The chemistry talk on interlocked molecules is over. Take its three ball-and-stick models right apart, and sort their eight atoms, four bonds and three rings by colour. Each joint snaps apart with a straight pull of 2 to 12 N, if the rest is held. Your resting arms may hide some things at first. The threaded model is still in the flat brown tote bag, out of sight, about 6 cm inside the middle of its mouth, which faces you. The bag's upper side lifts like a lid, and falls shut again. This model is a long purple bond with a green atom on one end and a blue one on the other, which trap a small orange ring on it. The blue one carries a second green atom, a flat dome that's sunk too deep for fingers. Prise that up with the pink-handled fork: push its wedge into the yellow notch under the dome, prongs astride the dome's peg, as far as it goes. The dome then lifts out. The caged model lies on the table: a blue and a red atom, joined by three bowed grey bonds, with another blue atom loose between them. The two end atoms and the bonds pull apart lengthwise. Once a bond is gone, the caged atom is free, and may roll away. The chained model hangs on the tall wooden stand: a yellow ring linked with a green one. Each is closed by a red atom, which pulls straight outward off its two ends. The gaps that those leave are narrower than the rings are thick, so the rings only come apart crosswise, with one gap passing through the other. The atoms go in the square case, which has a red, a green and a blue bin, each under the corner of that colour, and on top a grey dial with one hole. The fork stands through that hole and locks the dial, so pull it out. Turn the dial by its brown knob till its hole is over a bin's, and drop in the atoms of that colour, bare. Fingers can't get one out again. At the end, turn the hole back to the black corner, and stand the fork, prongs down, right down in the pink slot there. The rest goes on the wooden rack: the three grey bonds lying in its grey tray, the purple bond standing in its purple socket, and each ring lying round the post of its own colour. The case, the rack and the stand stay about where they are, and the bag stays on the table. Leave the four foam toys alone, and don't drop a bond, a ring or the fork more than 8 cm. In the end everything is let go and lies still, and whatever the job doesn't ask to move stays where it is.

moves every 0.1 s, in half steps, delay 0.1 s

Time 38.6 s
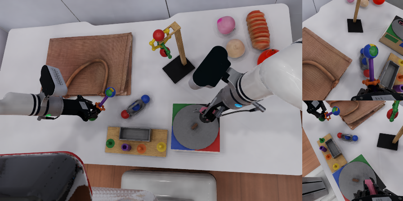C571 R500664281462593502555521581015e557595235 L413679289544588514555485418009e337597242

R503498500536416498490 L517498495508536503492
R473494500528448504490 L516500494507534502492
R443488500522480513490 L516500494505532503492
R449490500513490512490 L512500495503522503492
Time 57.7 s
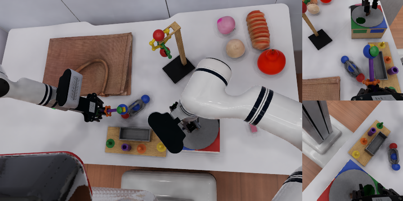C571 R480674275476597498439487579037e546595251 L419678286542591498495500400009e345595255

R451484509494514538500
R449482508494514538500
R446482508492514539500
R444482510492512539500
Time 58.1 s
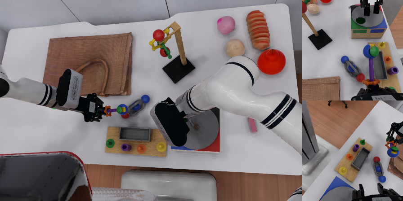C571 R468670277448586498453474584037e549601242 L419678286542591498495500400009e345595255

R446482511494514538500
R444482510494514538500
R444482510492512539500
R467488505494508524500
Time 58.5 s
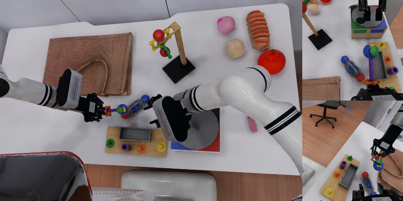C571 R457666280428569500467466588037e547608236 L419678286542591498495500400009e345595255

R470488505495508521500
R467486508497508524500
R467488508496510525500
R480494505498506515500
